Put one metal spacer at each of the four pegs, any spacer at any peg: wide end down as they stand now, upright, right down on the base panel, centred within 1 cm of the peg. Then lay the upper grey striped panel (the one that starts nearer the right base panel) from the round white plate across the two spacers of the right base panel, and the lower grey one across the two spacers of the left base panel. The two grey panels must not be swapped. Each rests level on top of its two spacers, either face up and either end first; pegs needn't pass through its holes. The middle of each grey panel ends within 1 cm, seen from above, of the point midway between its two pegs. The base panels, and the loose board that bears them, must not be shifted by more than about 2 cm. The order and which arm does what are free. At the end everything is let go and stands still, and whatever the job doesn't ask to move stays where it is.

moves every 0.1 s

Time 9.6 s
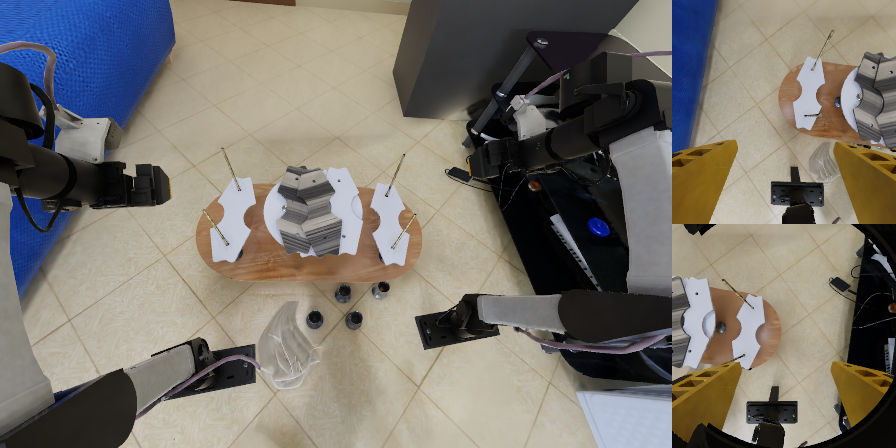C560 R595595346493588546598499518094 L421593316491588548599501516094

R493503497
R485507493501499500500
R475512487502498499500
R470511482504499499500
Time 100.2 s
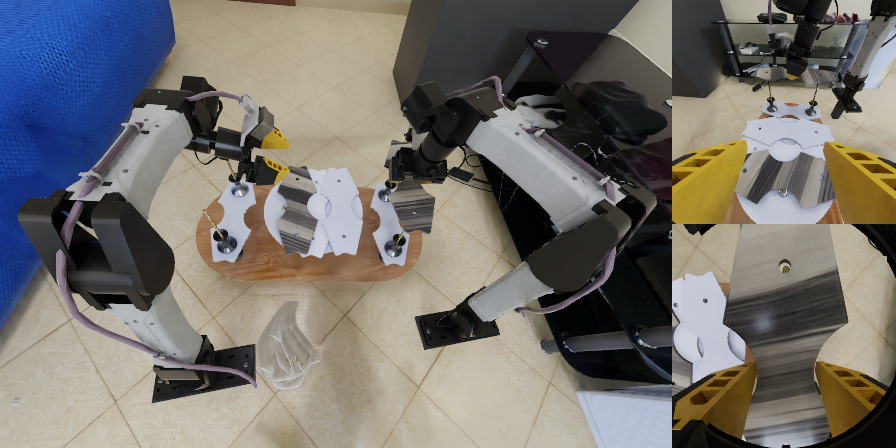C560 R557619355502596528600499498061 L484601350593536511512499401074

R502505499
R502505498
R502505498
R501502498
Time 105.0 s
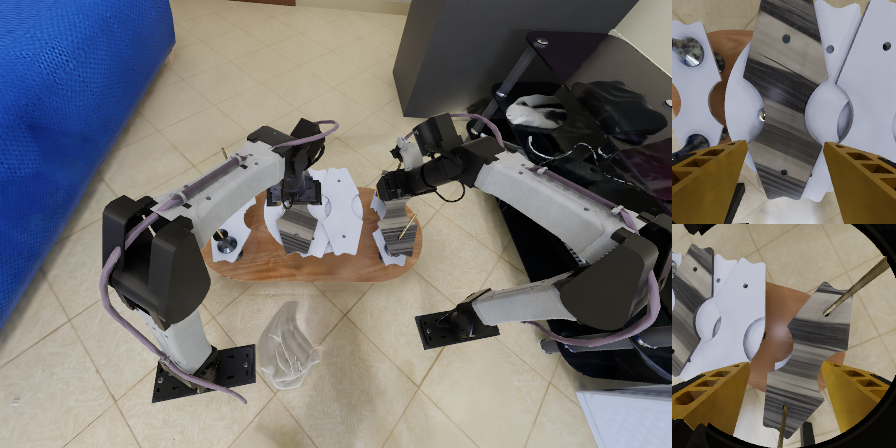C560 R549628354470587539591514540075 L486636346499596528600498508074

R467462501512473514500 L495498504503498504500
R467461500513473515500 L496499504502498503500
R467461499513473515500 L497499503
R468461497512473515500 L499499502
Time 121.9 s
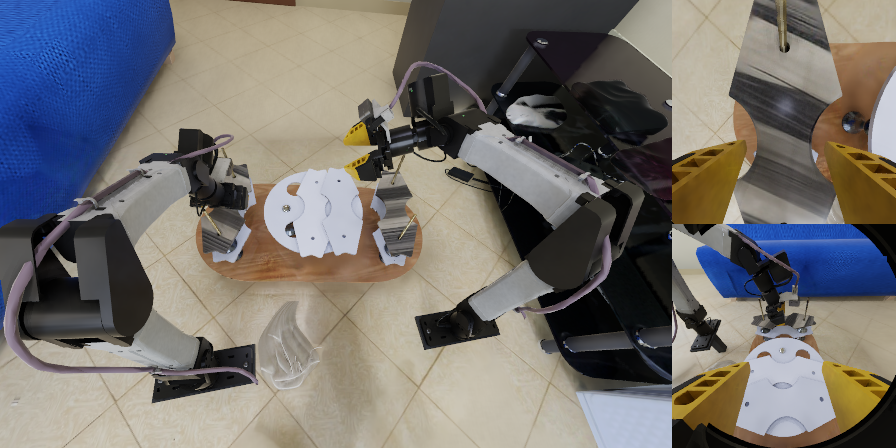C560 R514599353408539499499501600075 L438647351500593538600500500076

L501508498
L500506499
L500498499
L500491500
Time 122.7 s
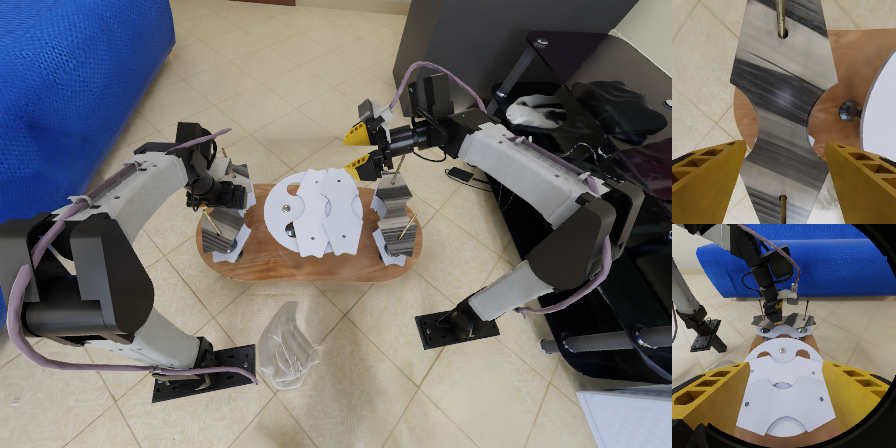C560 R514599353408539499499501600075 L438642346500596530600500500076

L499418487510499501500
L499412483512499501500
L498416477512499501500
L498421475512499501500
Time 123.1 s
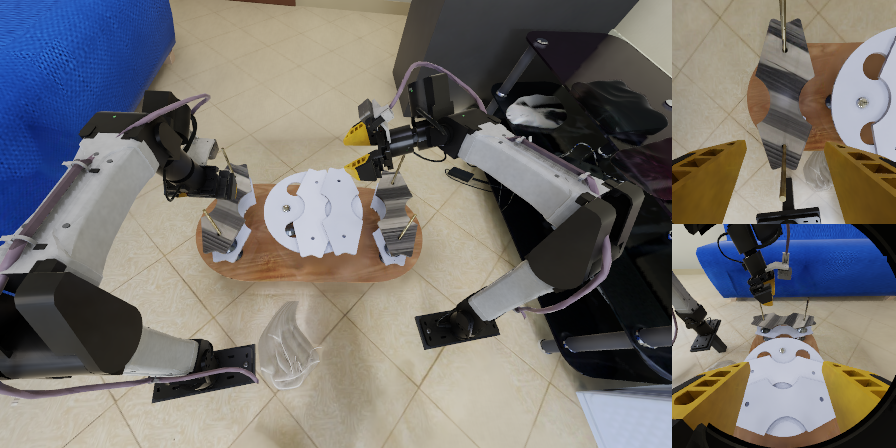C560 R514599353408539499499501600075 L438620339500594533600500501076

L499437479510499501500
L499450484509499501500
L499467491507499501500
L499477495506499501500
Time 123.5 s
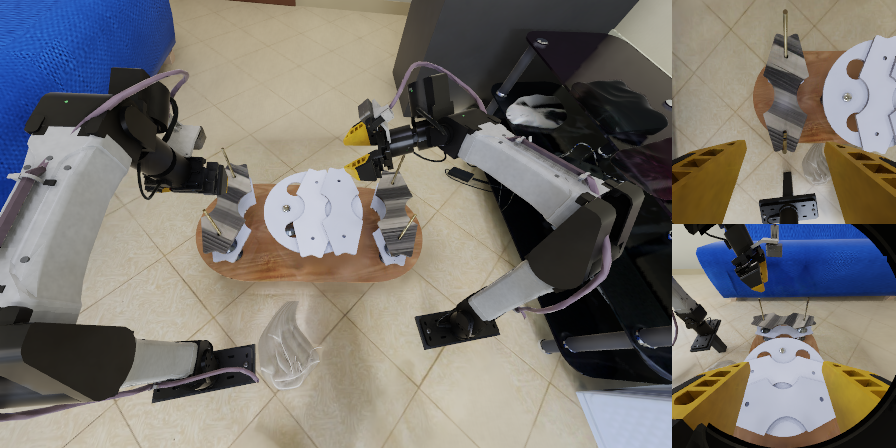C560 R514599353408539499499501600075 L438610334500593537600500501076

L499481497505500501500
L499481497505500501500
L499481497505500501500
L500481497505499501500
L500484498505499500500
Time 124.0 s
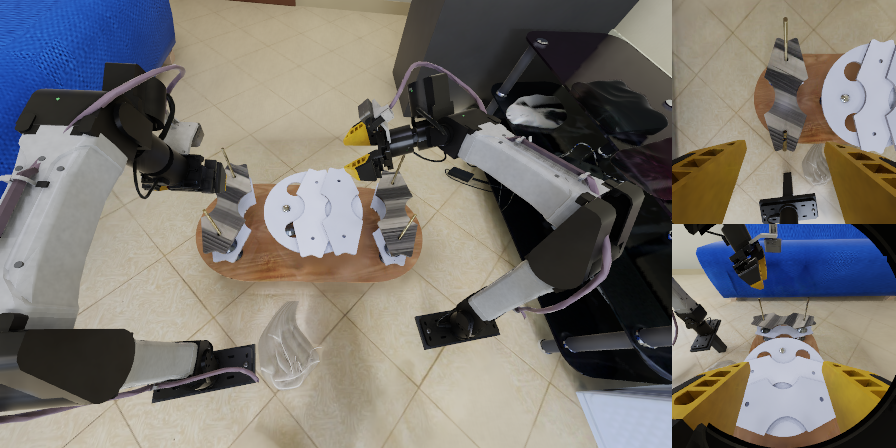C560 R514599353408539499499501600075 L438607334500592540600500501076

L499489498503500500500
L499496499
hold
hold
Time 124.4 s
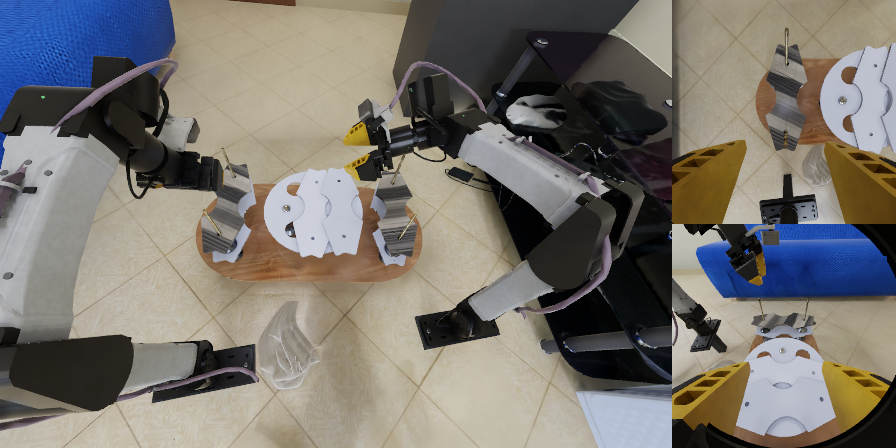C560 R514599353408539499499501600075 L438605334499591542600500502076

hold
hold
hold
hold
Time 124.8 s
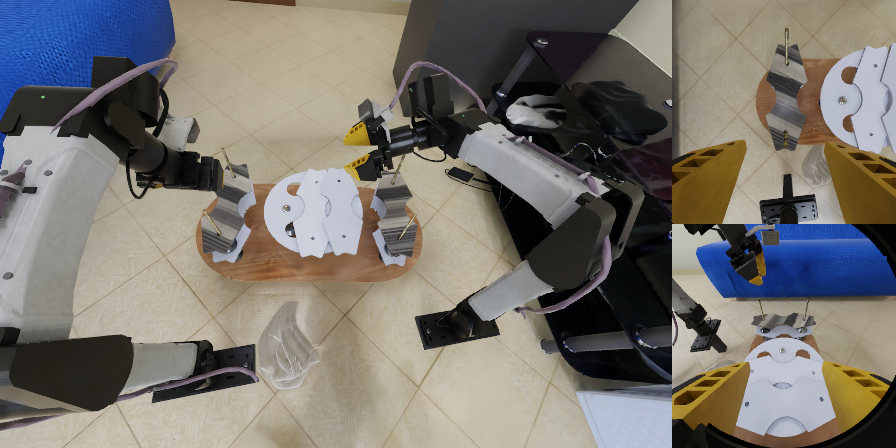C560 R514599353408539499499501600075 L438605334499591542600500502076

hold
hold
hold
hold
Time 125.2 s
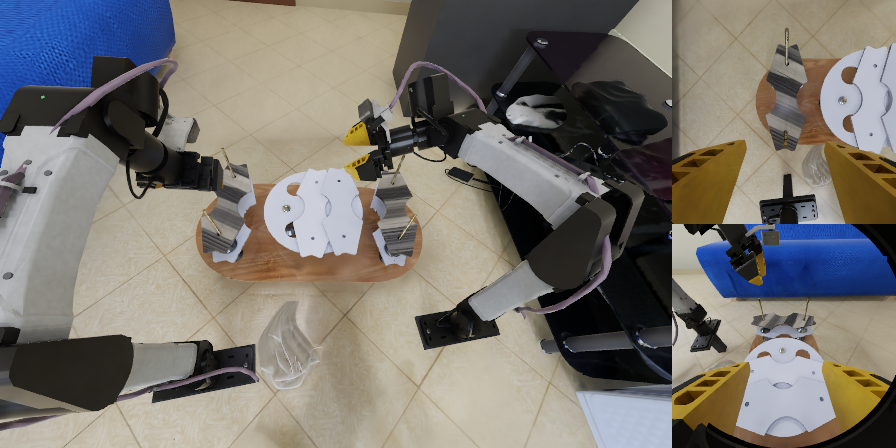C560 R514599353408539499499501600075 L438605334499591542600500502076

hold
hold
hold
hold
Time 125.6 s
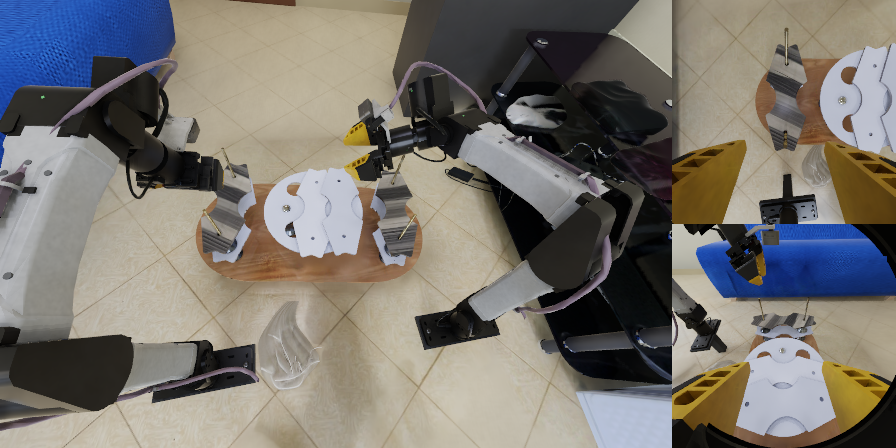C560 R514599353408539499499501600075 L438605334500591542600500502076

done
